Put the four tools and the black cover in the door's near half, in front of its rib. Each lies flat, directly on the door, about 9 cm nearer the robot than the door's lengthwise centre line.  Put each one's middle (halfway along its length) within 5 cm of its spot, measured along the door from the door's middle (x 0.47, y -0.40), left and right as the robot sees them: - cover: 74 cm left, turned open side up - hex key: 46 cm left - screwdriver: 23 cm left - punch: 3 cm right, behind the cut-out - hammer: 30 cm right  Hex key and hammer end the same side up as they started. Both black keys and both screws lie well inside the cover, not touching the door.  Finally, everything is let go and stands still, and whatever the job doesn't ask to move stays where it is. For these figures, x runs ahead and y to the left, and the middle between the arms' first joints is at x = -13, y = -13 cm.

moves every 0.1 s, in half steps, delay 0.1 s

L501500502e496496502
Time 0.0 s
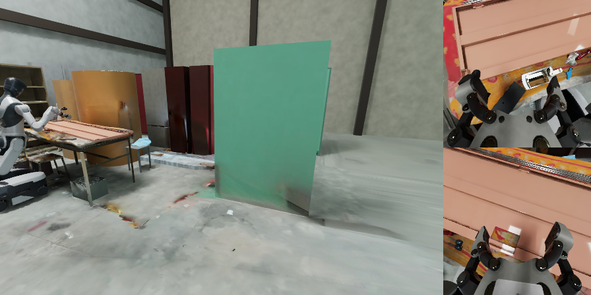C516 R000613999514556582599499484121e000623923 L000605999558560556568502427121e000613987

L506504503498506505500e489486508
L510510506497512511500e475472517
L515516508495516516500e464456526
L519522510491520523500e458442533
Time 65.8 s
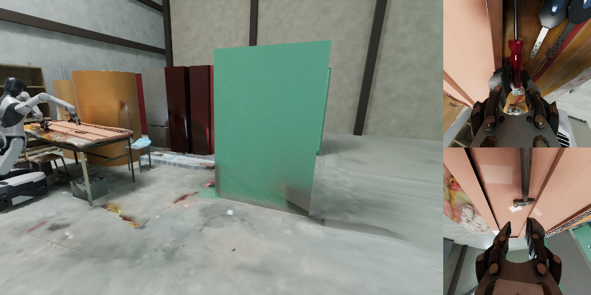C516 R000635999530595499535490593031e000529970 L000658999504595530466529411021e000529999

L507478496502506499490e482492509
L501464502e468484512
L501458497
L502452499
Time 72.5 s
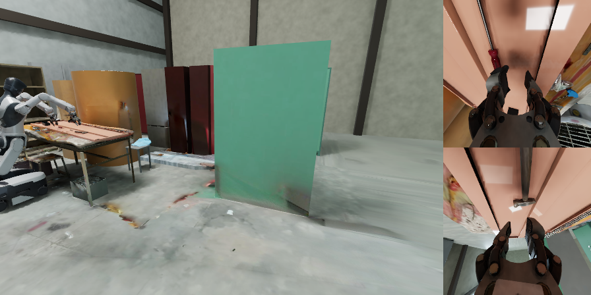C516 R000635999530595499535490593031e000529970 L000645999506598519451520415031e000533999

L502500429e499490494
L502502429501504502500e498494496
L502504427
L501504428501502502500
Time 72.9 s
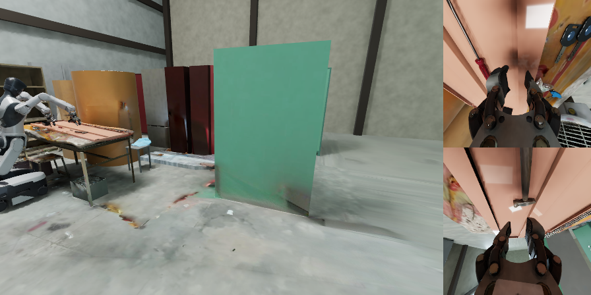C516 R000635999530595499535490593031e000529970 L000645999505598520449520416031e000530999

L502502429
L500504430503504501500
L500506430e508508498
L499508428e508514503
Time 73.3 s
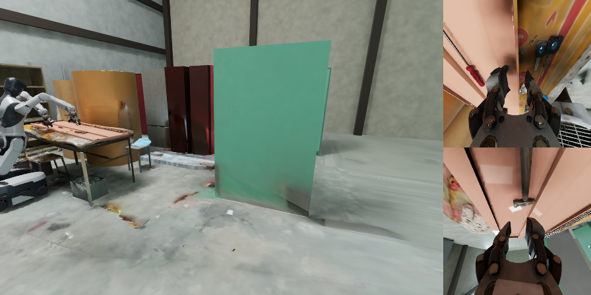C516 R000635999530595499535490593031e000529970 L000647999505597522448521417031e000529999

L500506453
L499506460499502503500
L501506459
L500508453e508520507
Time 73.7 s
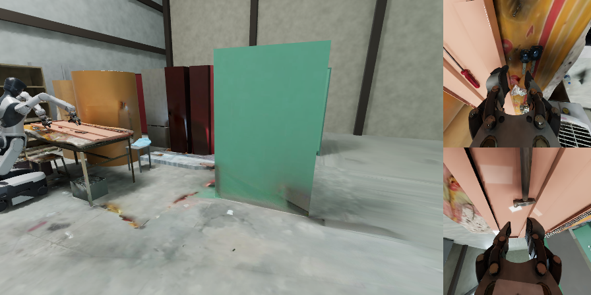C516 R000635999530595499535490593031e000529970 L000648999504597523447521418031e000531999

L500504473e498522517
L501504477
L501504479
L500504478501500502500
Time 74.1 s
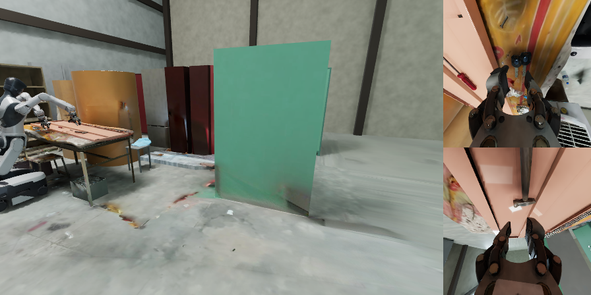C516 R000635999530595499535490593031e000529970 L000649999504597523447521418031e000534999

L498504479e502518508
L501502484e497522515
L502502486
L501502488
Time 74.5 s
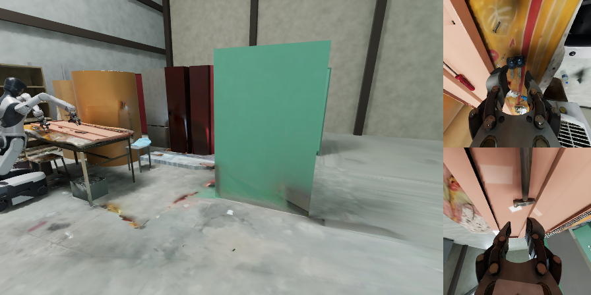C516 R000635999530595499535490593031e000529970 L000650999503597523446521418031e000536999

L501502488
L500502487500502500500
L499500489e496518513
L500500496e494518514
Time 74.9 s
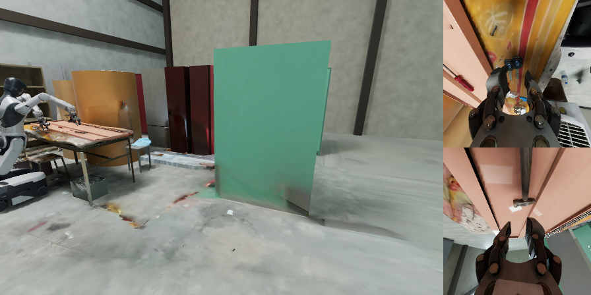C516 R000635999530595499535490593031e000529970 L000651999503597523446521419031e000537999

hold
hold
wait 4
L502514504502498499500
L502530508504498498500
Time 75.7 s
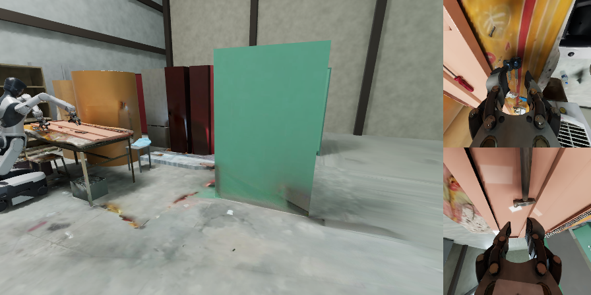C516 R000635999530595499535490593031e000529970 L000651999504597523446521418031e000540999

L500540509504498498500
L500542509e506540511
L500536509e502542512
L498534505
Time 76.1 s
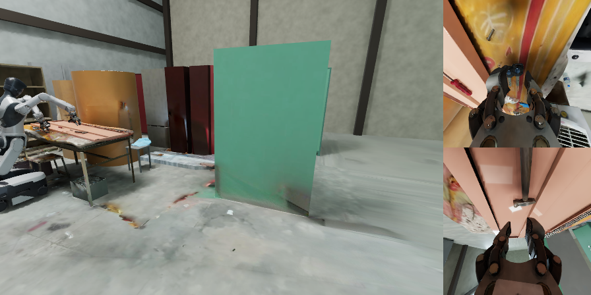C516 R000635999530595499535490593031e000529970 L000658999505597525447524419031e000545999

L499522507
L500514504
L500508500502500499469
L499504498502500499469
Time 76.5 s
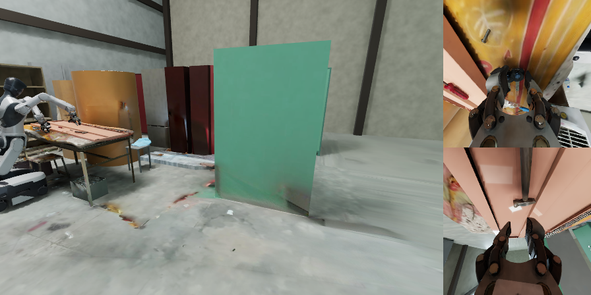C516 R000635999530595499535490593031e000529970 L000662999504597525448524418027e000549999

L499502498500500500477
L499502498498500501477
L499502498500500500477
L497480495
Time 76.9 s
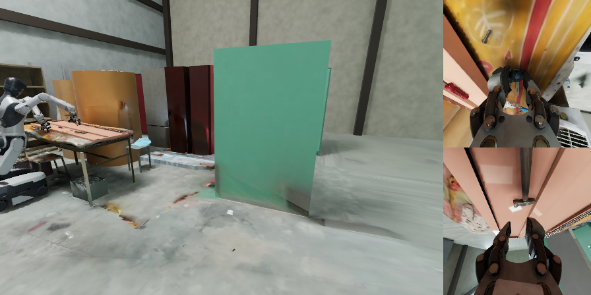C516 R000635999530595499535490593031e000529970 L000662999505597526448524418024e000548999

L496458493
L499444494e479476511
L499442494e477478512
L500466496
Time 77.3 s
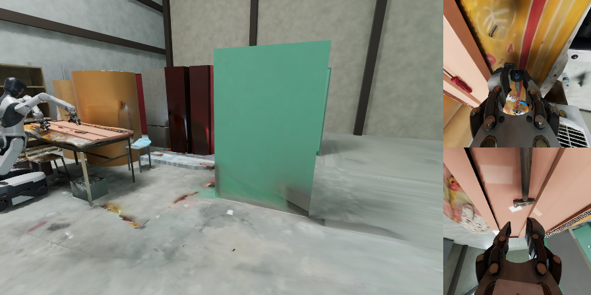C516 R000635999530595499535490593031e000529970 L000654999504596526448524418024e000545999

L501488497
hold
hold
L480494522499502503490
L464490544498504505490
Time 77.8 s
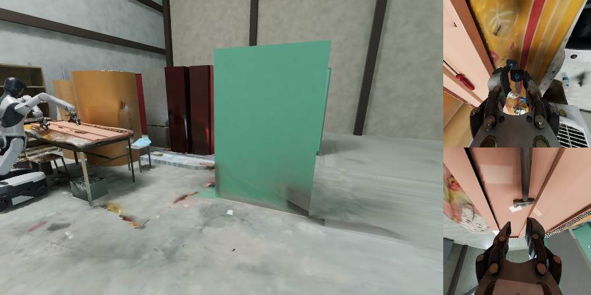C516 R000635999530595499535490593031e000529970 L000651999505597525448524418024e000543999

L457486561
L458486558499502503490
L457488556497502504490
L458488558499502503490
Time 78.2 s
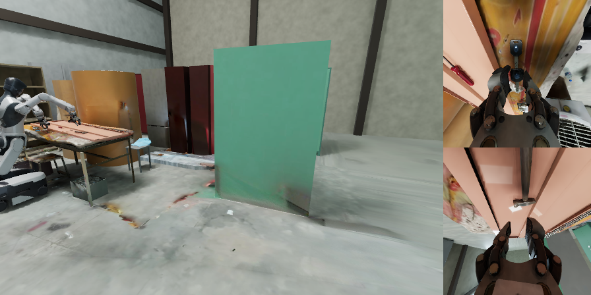C516 R000635999530595499535490593031e000529970 L000649999502597524445521419024e000539999

L458486558499502503490
L457486556499502503490
L458488558499502503490
L455490557497502504490
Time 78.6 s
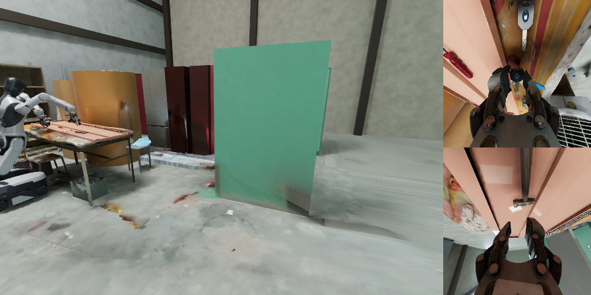C516 R000635999530595499535490593031e000529970 L000646999501597522443519420024e000536999

L456490559499502503490
L458490558499502503490
L457490556499502503490
L459490560499502503490
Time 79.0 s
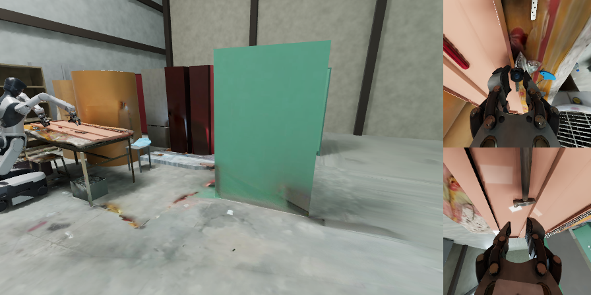C516 R000635999530595499535490593031e000529970 L000644999499598521440516422024e000534999

L457490561499502503490
L457490561499502503490
L457490561500500504490
L459490560500500504490
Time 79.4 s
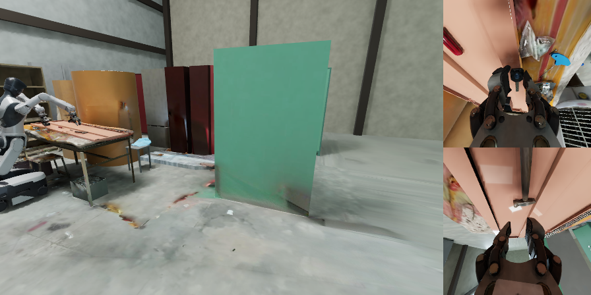C516 R000635999530595499535490593031e000529970 L000643999496598519438513423024e000533999

L459490560
L457490561499502503490
L457490561
L459490560499502503490
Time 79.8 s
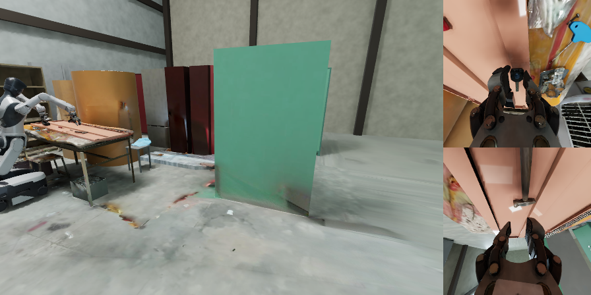C516 R000635999530595499535490593031e000529970 L000641999494598519435510424024e000533999

L458492558
L459492560499500503490
L456492559499502503490
L456494559499502503490
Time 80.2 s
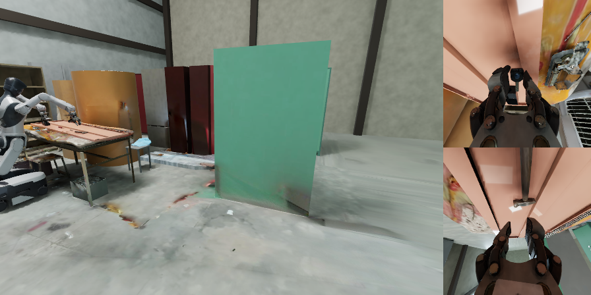C516 R000635999530595499535490593031e000529970 L000639999492598518433508426024e000534999

L455496557497500504490e497498499
L455496557497500504490e504496498
L454492560501502506490
L456492559
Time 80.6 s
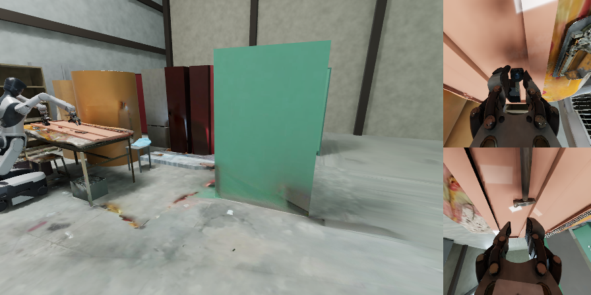C516 R000635999530595499535490593031e000529970 L000638999490598516432505427024e000535999

L457496556499502503490
L457498556497502504490e519498501
L455498557500502504490e534490500
L451494562501502506490
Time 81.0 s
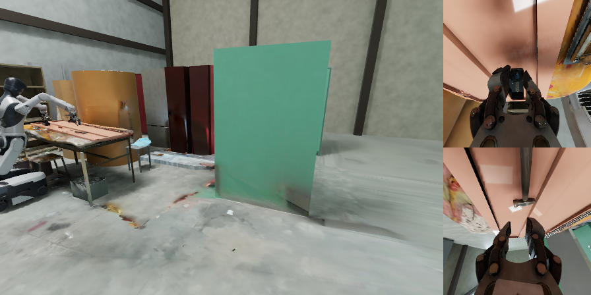C516 R000635999530595499535490593031e000529970 L000638999489598515430503429024e000537999

L453492561500502504490
L454498558500502504490
L454504555499502507490
L457508552e545524508
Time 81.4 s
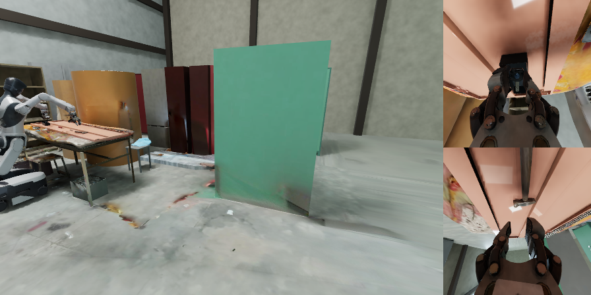C516 R000635999530595499535490593031e000529970 L000636999486598515428501430024e000539999

L472508533e542510503
L481520516
L493532508
L495538503
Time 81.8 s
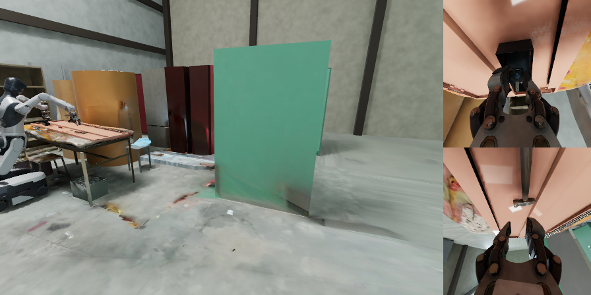C516 R000635999530595499535490593031e000529970 L000639999485598515428500430024e000542999

L496530505498502501490e526516502
L499518503e530506500
L495512503
L496512502
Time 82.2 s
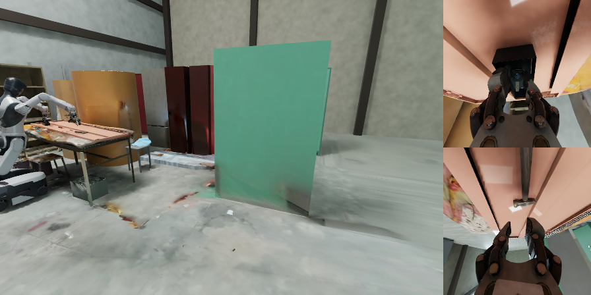C516 R000635999530595499535490593031e000529970 L000644999484598515427499431024e000546999

L500514500
L500512500e520502499
L502512499e523502497
L496510500
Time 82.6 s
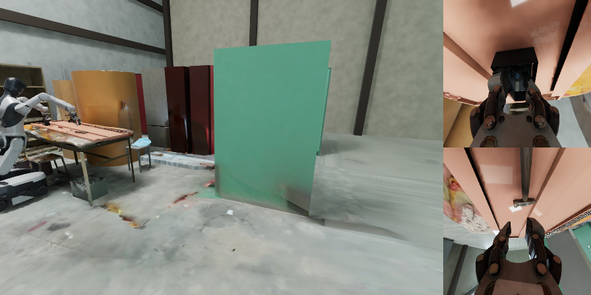C516 R000635999530595499535490593031e000529970 L000647999485598515428499431024e000547999

L498510501
L500508500
hold
Le511498499
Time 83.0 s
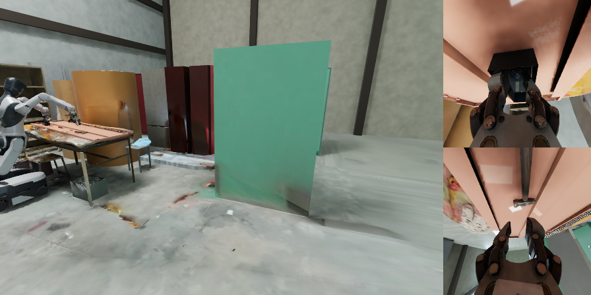C516 R000635999530595499535490593031e000529970 L000648999484598515428499431024e000548999

Le511498499
hold
L500498500500500500514
L503498501500500500507
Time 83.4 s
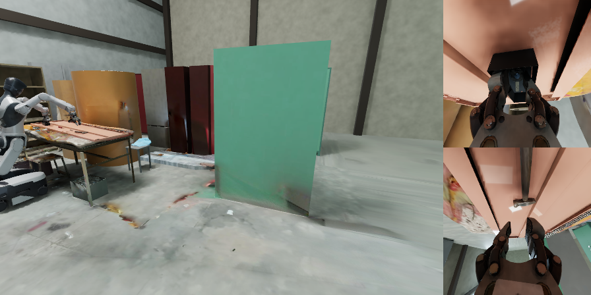C516 R000635999530595499535490593031e000529970 L000649999484598515428499431024e000548999

L503500501500500500505
hold
hold
hold
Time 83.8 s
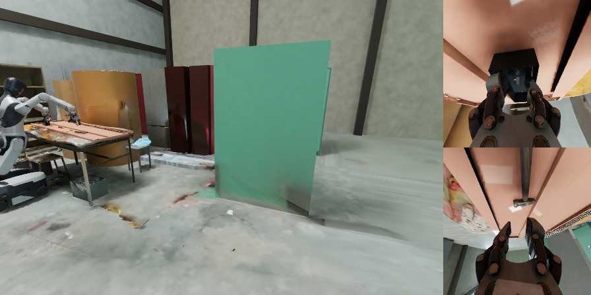C516 R000635999530595499535490593031e000529970 L000649999484598515428499431031e000547999

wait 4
L500470500
L500442500
L508428494502500499504
L516434483
L531462464502498499500e523442475
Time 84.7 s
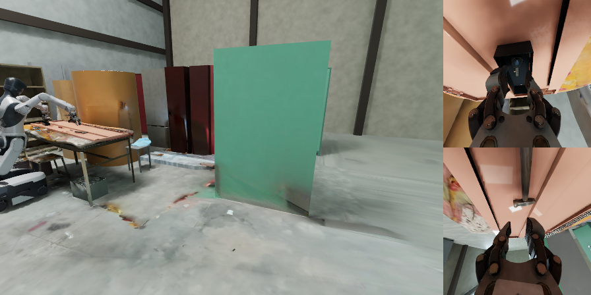C516 R000635999530595499535490593031e000529970 L000639999484598514428499431033e000540999

L543484453e533448472
L543496444500498500500
L542498447
L546500445499498498500
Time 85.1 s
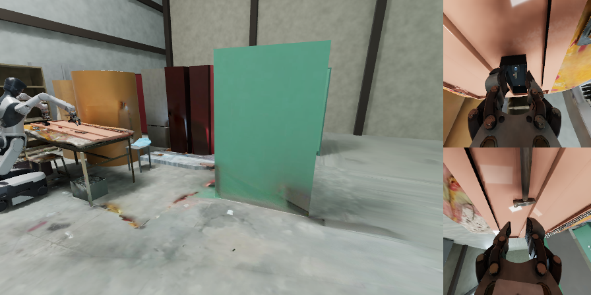C516 R000635999530595499535490593031e000529970 L000636999485598515430500429034e000531999

L549500443498498496500e537468472
L547500444e540470468
L539500446502498499500
L542504447
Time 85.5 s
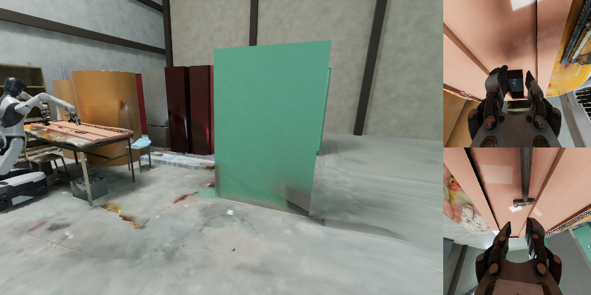C516 R000635999530595499535490593031e000529970 L000636999487598514431501427034e000525999

L546504445499498498500
L546504445
L546504445501498497500
L546504445
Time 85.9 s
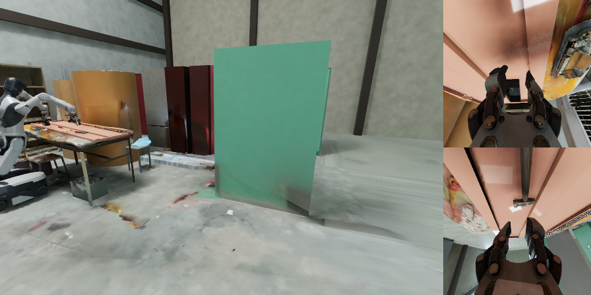C516 R000635999530595499535490593031e000529970 L000638999488598514433502426034e000521999

L545504443
L546504445499498498500
L546506445
L544506446502498499500
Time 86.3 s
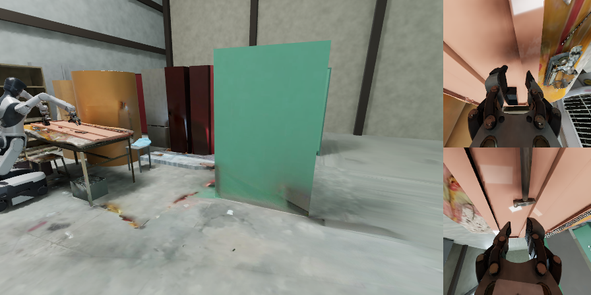C516 R000635999530595499535490593031e000529970 L000639999489599513435503424034e000519999

L545506443
L543506444501498497500e502492490
L544506446e495494498
L546506442
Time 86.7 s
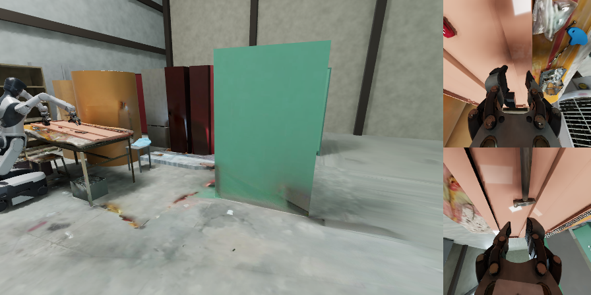C516 R000635999530595499535490593031e000529970 L000641999490598514436504423034e000518999

L547506444499498498500
L546508445e504502498
L544508446501498497500e497504506
L547510439
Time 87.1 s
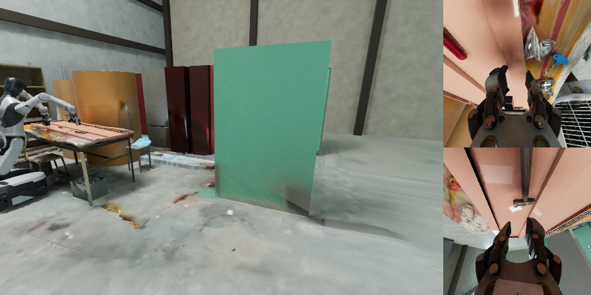C516 R000635999530595499535490593031e000529970 L000642999491599514438506422034e000518999

L545510438499498498500
L544510441e506512508
L543510444499500498500e499516519
L547512439497498495500
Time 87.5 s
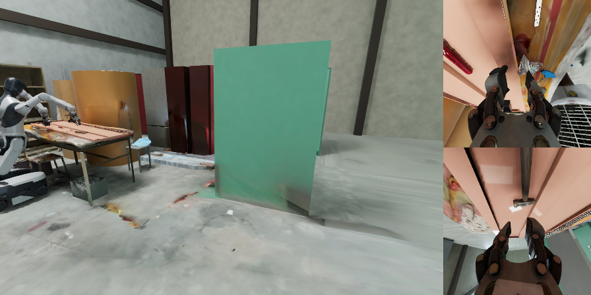C516 R000635999530595499535490593031e000529970 L000644999492599514440507421034e000519999

L546512442500498496500
L545512443499498498500e513524511
L546512445e509532522
L546512445498498496500
